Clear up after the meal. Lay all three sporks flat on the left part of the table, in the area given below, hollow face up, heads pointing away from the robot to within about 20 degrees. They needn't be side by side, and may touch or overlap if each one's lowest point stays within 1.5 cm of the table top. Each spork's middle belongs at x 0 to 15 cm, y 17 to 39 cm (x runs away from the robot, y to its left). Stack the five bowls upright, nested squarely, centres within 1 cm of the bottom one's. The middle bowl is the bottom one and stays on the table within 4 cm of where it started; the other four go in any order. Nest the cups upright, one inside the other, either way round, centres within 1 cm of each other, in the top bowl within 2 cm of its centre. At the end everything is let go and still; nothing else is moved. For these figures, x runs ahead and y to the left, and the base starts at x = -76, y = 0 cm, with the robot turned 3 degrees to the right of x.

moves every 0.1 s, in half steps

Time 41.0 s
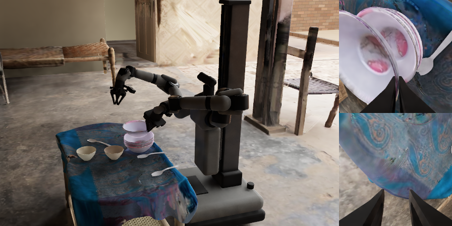C520 R419677772483593467457463418031e503662818 L472680677461586533565551444004e575626632

R494494506499502502500 L499512504
R494498505 L499510504
R497498501 L501506504
hold
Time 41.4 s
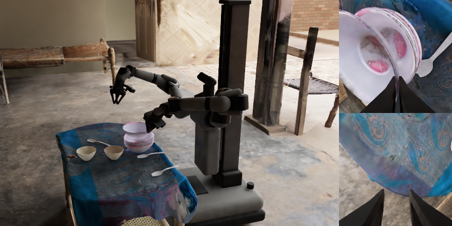C520 R418676773482592467456462419031e503662818 L472681677462586533565550444004e575626632

hold
hold
hold
hold
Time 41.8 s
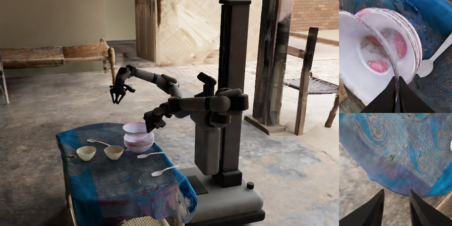C520 R418676773482592467456462419031e503662817 L472681677461586533565551444004e575626632

hold
hold
L501514503
L503528505
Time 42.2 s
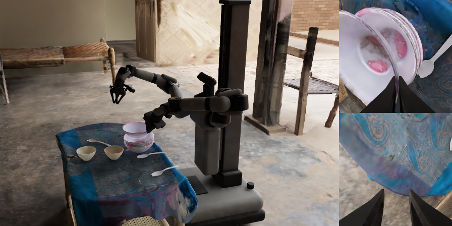C520 R418676773482592466456462419031e502661817 L472683677461586533565551444004e574626632

L503532505
L501528503
L500518500
L500510500
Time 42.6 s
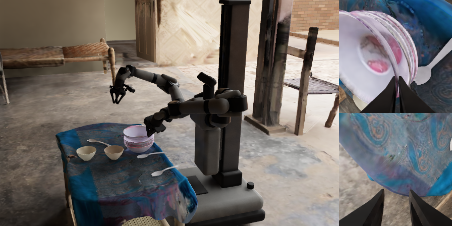C520 R418676773482592466456462419031e502661817 L473688678461586533565551444004e573627631

L499504502
L500504500
hold
hold
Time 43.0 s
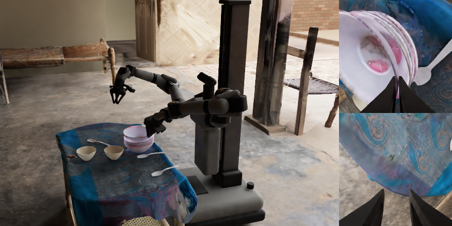C520 R418676773482592466456462419031e502661817 L472688678461586533565551444004e573627631

L500498500498502499529
L500494500498502499529
L502496501498502499521
hold
